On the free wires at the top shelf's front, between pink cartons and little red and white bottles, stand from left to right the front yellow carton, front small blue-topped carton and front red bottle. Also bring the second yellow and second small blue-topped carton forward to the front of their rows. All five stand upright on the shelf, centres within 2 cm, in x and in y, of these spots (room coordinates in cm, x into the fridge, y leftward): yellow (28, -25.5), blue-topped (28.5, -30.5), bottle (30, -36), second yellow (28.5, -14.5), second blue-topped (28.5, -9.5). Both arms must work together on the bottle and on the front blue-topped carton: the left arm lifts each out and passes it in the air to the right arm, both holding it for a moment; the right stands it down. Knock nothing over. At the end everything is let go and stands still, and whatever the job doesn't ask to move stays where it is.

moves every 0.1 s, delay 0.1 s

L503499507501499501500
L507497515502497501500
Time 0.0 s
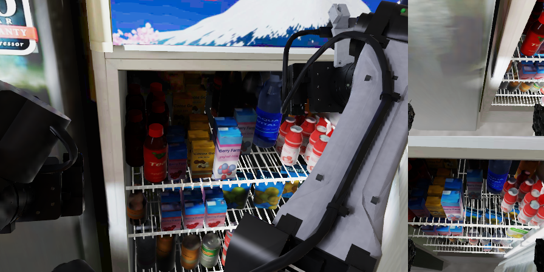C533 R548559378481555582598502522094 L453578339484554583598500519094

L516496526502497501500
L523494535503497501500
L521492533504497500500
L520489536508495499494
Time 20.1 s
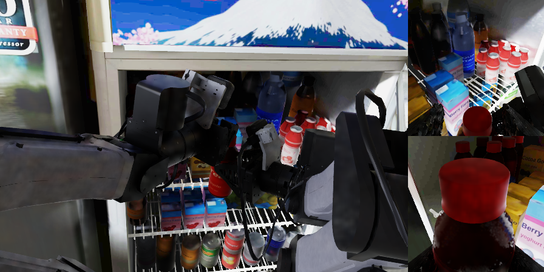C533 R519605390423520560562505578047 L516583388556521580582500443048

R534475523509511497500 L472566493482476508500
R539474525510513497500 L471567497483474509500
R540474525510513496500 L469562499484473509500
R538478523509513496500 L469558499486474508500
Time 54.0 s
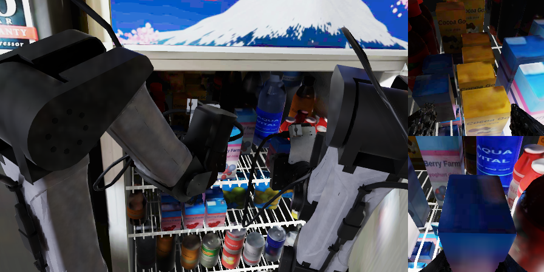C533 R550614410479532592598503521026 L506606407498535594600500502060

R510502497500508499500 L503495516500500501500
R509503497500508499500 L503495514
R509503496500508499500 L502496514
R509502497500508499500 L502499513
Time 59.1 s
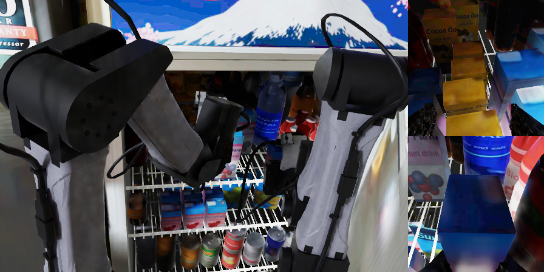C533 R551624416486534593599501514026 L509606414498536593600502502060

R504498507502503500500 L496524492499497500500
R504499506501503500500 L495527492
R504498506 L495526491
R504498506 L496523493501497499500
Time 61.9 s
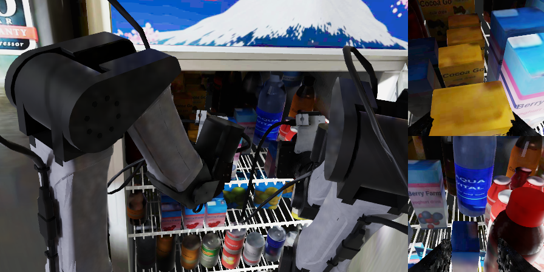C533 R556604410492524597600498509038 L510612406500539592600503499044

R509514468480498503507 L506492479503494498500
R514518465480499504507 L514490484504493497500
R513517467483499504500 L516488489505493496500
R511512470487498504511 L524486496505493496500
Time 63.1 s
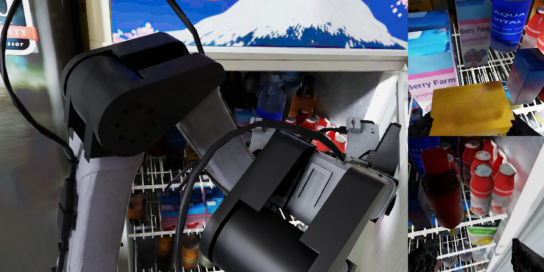C533 R575603393504542590600500495059 L534610401500537593600503499044

R491501498499494502500 L505499503503495498500
R491500498499495502500 L505498503502495498500
R492500497499495502500 L504498503502495498500
R491500497499495502500 L504499504502496499500
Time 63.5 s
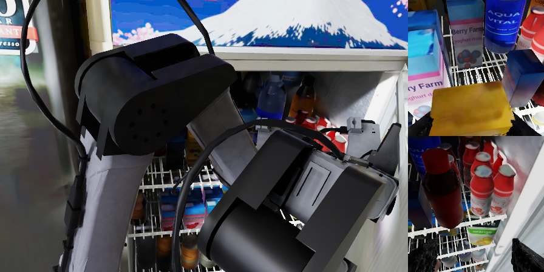C533 R575603393504542591600500496059 L536611403500538593600503499044

R492501497499495502500 L502501504502496499500
R492501497499495502500 L500502503502496499500
R492501498499496502500 L498500501502496499500
R491501498499496502500 L498498501503496499500
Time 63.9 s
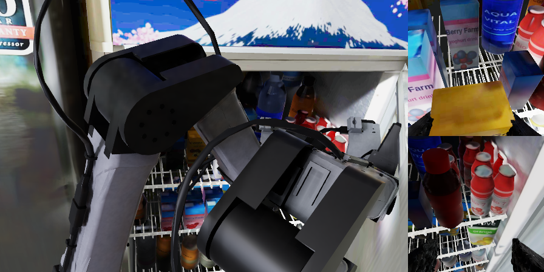C533 R575603393504542591600500496059 L538611404500538593600503499044

R492501498499496502500 L498497500503496498500
R492502497499496502500 L498497501503496498500
R492502497499496502500 L498497501503496498500
R492502498499496502500 L498497501503496498500
R492503498499496502500 L498497500503496498500
R492502498499496502500 L498497500503496498500
R492502498499496502500 L498496501503496498500
R492502498499496502500 L498496501503497498500
R492502498499496502500 L498496501503497498500
R492502498499496502500 L498496501503497498500
R492502498499496502500 L498496501503497498500
R492502498499496502500 L498496501503497498500
R492502498499496502500 L498496501503497498500
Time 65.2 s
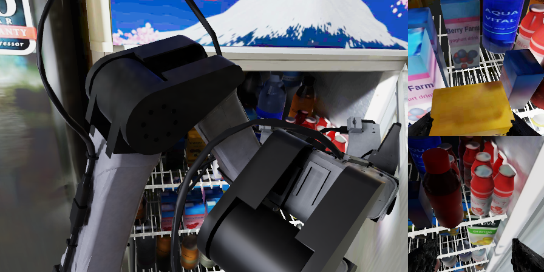C533 R575603393504542591600500496059 L538612404499538593600503500044

R492502498499496502500 L499497500502497498500
R492502498499496502500 L499498500
R494501498499496501500
R496500499
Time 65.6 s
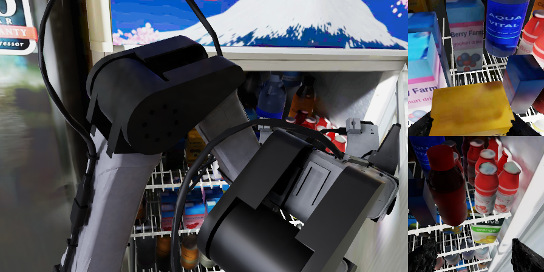C533 R574604393501543590600501498059 L537611404497536593600502502044

R498499499
hold
hold
L502499499
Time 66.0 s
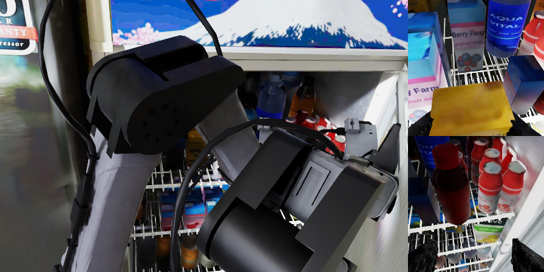C533 R573604393499543590600501500059 L537611404497536593600502503044

L502499499
hold
hold
hold
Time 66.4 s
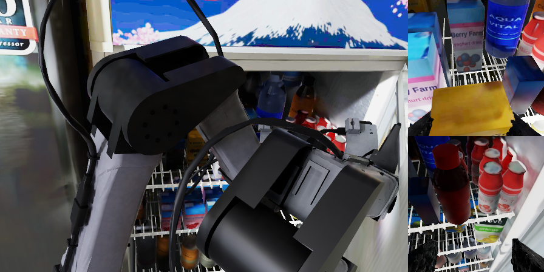C533 R573603392499543590600501500059 L537611404497536593600501503044

hold
L502499504501501500500
L504498509501502499500
L504499515
L504499520
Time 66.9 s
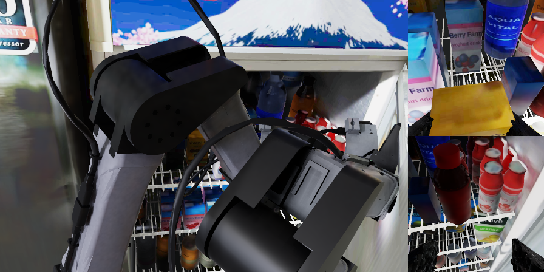C533 R573603392499543590600502500059 L538611405497535594600500503044

L503501525
L502503527500503500500
L503506524500504500500
L504508520500505500500
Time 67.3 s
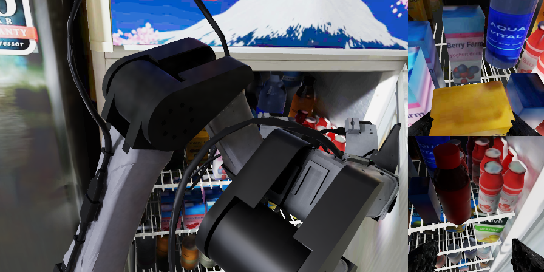C533 R573603392499543590600502500059 L538612412495534594600500505044

L505509514500505500500
L505510511500505500500
L505508507500505500500
L504506506500505499500
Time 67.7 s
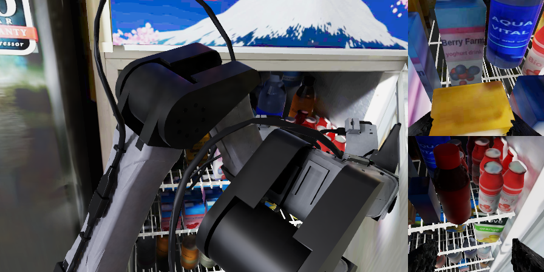C533 R573603392499543590600502500059 L538616415496535594600501504044

L502506504499504500500
L501508502498504501500
L500508502497504502514
L500508502497504502512
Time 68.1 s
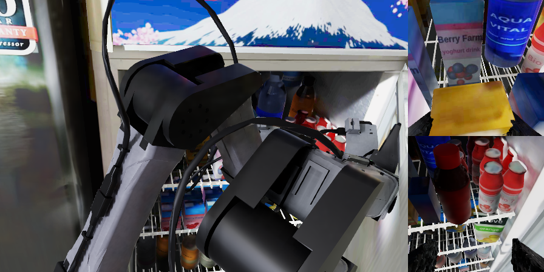C533 R573603392499543590600502500059 L538616416496534594600500504046

L500508502497504502508
L500508501497504502500
L501508501497504502500
L501508501498504502500
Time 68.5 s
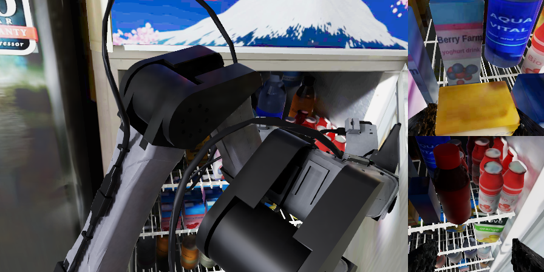C533 R573603392499543590600502500059 L538616416497534594600500503055

L497509490497502504500
L492510480495501506500
L491506470495500507500
L490500462496500507500
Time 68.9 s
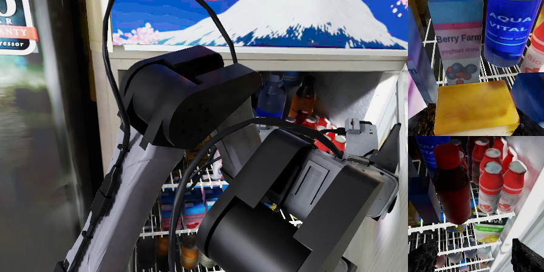C533 R573603392499543590600502500059 L538617415497535594600501503055

L484488460498499505500
L477480463500497502500
L462480473503493501500
L452483482505491501500
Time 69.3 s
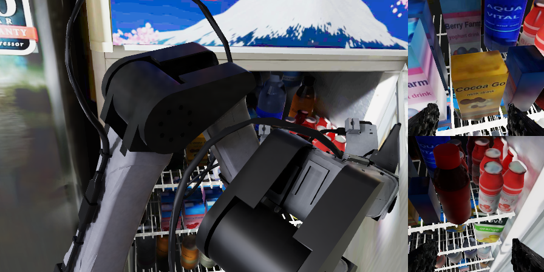C533 R573603392499543590600502500060 L537614405497535594600503502055

L451488488505491502500
L451487491506491501505
L449484493507491501505
L448483492507491501500
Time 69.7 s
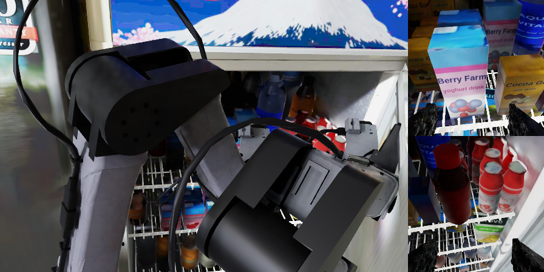C533 R573603392499543590600502500060 L525611401490531594600503509058

L448485497507493501500
L449486503506495501500
L463490503504498501500
L479490514503501500494
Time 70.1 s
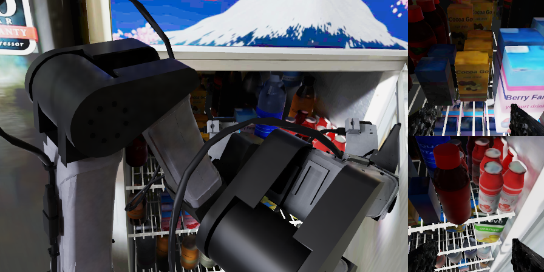C533 R573603392499543590600502500060 L509608401480525595598503520060

L492491524503504500494
L495493528502504500494
L500497530501504501500
L507500525500506501500
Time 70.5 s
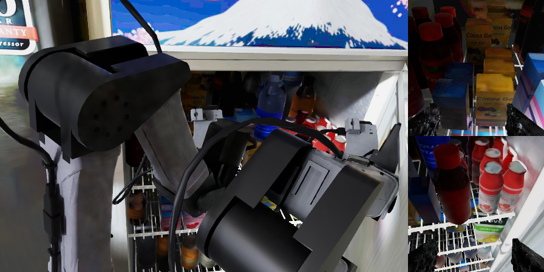C533 R573603392499543590600502500060 L503605408477522595597500523053

L509502521499506501500
L507503517499505501500
L506503511499505501500
L506504508498504502500
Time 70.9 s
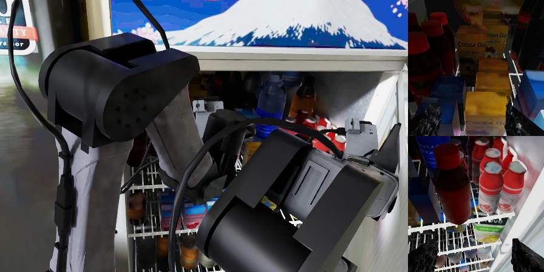C533 R573603392499543590600502500060 L504604415478521595598499522053

L508505507497504502500
L509506508497503503500
L508509506496503503500
L507510504496503503500
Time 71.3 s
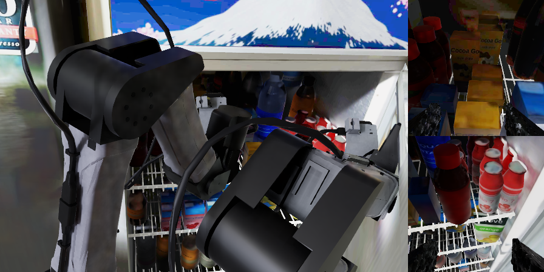C533 R573603392499543590600502500060 L506603418479520596598498522053

L507508503497503503500
L506508501497503503500
L504508500496503503500
L502508499496503503500
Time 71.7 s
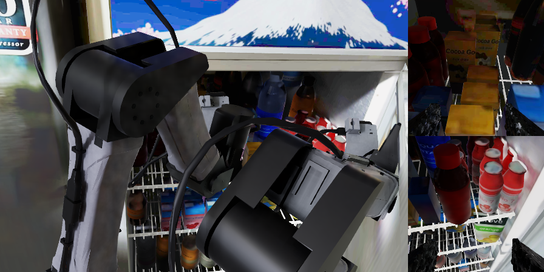C533 R573603392499543590600502500060 L507604419479520596598498522053

L502507499497503503500
L502507499497503503500
L502508498496503503500
L502508498496503503500
L502507498496503503500
L502507499497503503500
L502507499497503503500
L502507498496503503500
L503507498496503503500
L502507498496503503500
L502507499497503503500
L502507499497503503500
L502507498497503503500
L502507498497503503500
L502507498496503503500
L502507499497503503500
L501512497496504503500
L501516496496505504500
L500523495495505504500
L499528494495505504500
L497526493495505504500
L497525495496504503500
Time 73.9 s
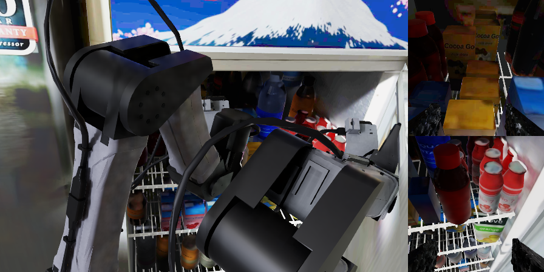C533 R573603392499543590600502500060 L507607419479521596598499521052

L498521498497504502500
L499520499497504502500
L500517500497504502500
L500513502498503502500
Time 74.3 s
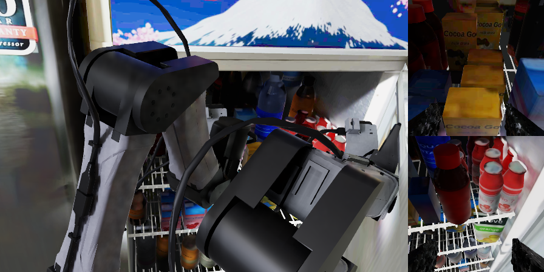C533 R573603392499543590600502500060 L506611420479521595598500521052

L501512504499503501500
L502510505499503501500
L502507505499503501500
L502506504
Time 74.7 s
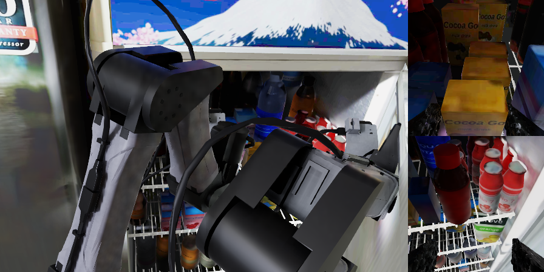C533 R573603392499543590600502500060 L506614420478522595598500522052

L502505503499503501500
L502506502498503502500
L502505501498503502500
L502504501498503502500
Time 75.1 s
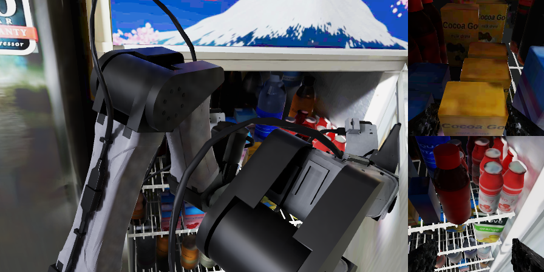C533 R573603392499543590600502500060 L506614421478521595597500523052

L502505500498503502500
L502505500498504502500
L502506500498504502500
L502505500498504502500
L502505500498503501500
L502506500498503501500
L502506500498504501500
L502506500498504501500
L502506500498504501500
L502505500498503501500
L502505500498503502500
L502505500498503501494
L502506500498504501494
L502506500498504501489
L502506500498504501489
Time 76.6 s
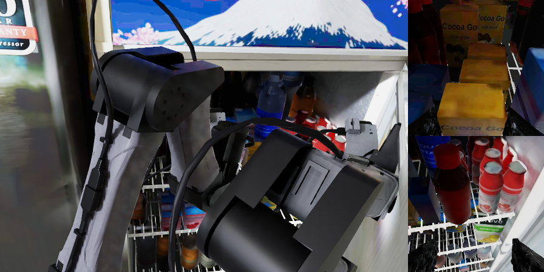C533 R573603392499543590600502500060 L506614421478521595597500522045

L502506500498503502489
L502506500498503502489
L501505500498503501489
L501505500498503501494
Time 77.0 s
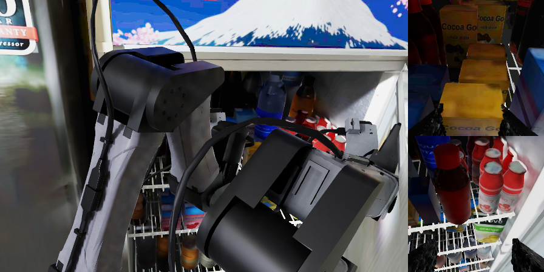C533 R573603392499543590600502500060 L506614421478521595598500522040

L501505500498503501494
L500504498497504502494
L500502497496505503504
L498500490495503504500
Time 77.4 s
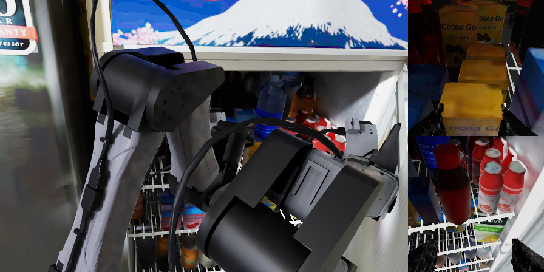C533 R573603392499543590600502500060 L506614422479521595598500522040

L497499483495502504500
L497498476495502504500
L497497471496501502500
L500497469497501502500
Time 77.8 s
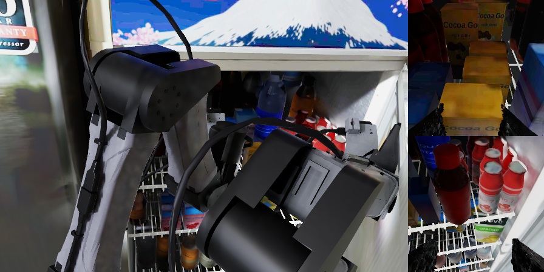C533 R573603392499543590600502500060 L506614419480523595598502520040

L501497469499500501500
L499499473501499499500
L498501478502498498500
L497504484501498498500
